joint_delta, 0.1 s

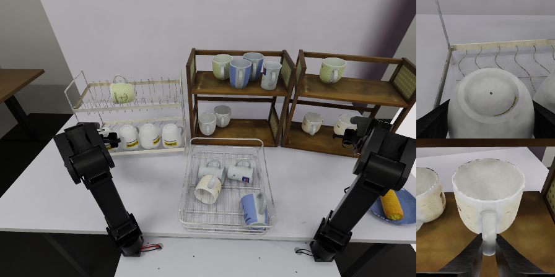R joints -36 89 51 11 -20 -10, 403 -514 119, 88 -20 -43, -22 -98 0, 13. L joints 38 90 46 16 31 17, 390 499 104, 91 6 -41, 6 -100 -1, 72. Camera -322 50 704, 76 2 -65, 2 -100 0

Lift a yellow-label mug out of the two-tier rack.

R500500500500500500487 L500501500502500498460
